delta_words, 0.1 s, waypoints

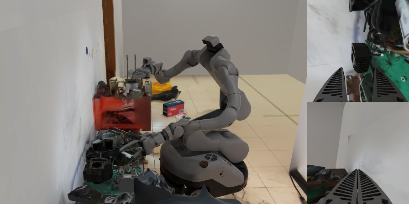R -121 458 1698, -41 -5 -91, -90 -14 41, 0. L -156 823 1386, -84 26 -47, 23 97 11, 88. Camera 934, 0 34 94, 100 0 0

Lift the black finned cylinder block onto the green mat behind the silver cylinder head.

done
